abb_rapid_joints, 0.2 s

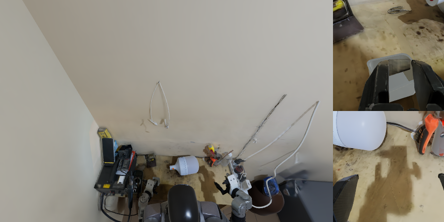R joints 15 -37 -64 -47 10 78 84, 170 -275 182, 73 33 -60, 36 -93 -7, 81. L joints 25 12 9 -38 -2 28 -36, 216 140 54, 80 -41 -44, -45 -89 1, 21. Camera -97 63 1097, 69 -1 -72, -3 -100 -1
T_ROB_R: MoveAbsJ [14.9,-37.0,-64.4,-47.4,9.6,78.1,83.9], vmax, fine, tool0;
T_ROB_R: g_MoveTo 81.3;
T_ROB_L: MoveAbsJ [24.5,12.4,8.8,-38.3,-2.2,27.8,-35.7], vmax, fine, tool0;
T_ROB_L: g_MoveTo 21.4;

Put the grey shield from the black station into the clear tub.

T_ROB_R: g_MoveTo 81.4;
T_ROB_L: MoveAbsJ [22.2,13.2,7.7,-38.1,-0.8,32.2,-35.1], vmax, fine, tool0;
T_ROB_L: g_MoveTo 0.0;
